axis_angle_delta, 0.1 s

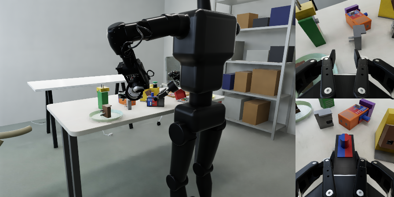R 312 63 54, 53 62 -59, 76 -66 -1, 45. L 272 306 92, 85 -21 -48, -32 -93 -17, 41. Camera -728 878 369, 79 -57 -23, -59 -81 0

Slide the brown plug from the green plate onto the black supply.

right position: 0.0 0.0 0.0; gripper: 0.0
left position: -1.0 3.1 -1.6; rotation: -0.68 -0.54 0.49 13.4; gripper: 4.2
